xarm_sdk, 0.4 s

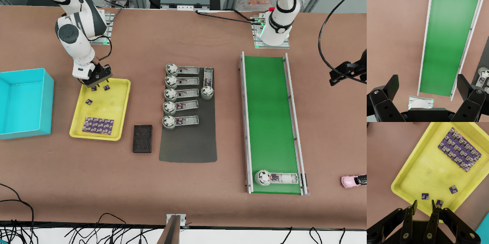R 352 -383 71, 0 0 -100, 53 -84 0, 46. L 551 508 466, -5 5 -100, 12 -99 -6, 88. Camera 885 23 1039, -32 0 -95, -2 100 1
right.set_servo_cartesian([352.0, -383.5, 70.9, -179.9, 0.0, 32.3])
right.set_gripper_position(441)
left.set_servo_cartesian([550.9, 508.2, 465.9, -176.6, 2.2, 7.3])
left.set_gripper_position(848)

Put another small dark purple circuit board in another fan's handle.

right.set_servo_cartesian([350.8, -383.9, 24.8, -180.3, 0.0, 32.9])
right.set_gripper_position(443)
left.set_servo_cartesian([550.9, 508.2, 466.0, -176.6, 2.2, 7.3])
left.set_gripper_position(850)
